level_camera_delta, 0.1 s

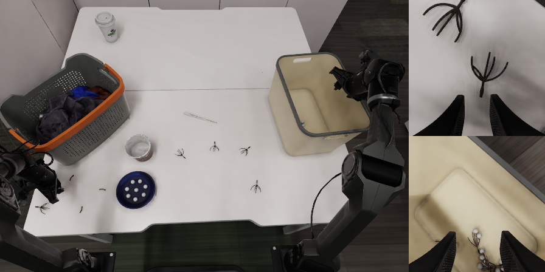R 482 611 512, 16 87 46, 77 18 -61, 39. L -477 833 241, 2 100 -3, -56 4 83, 23. Camera 866, 3 88 48, 100 -3 0

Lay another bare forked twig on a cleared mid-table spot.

R500500500500500500501 L500518501501499501501
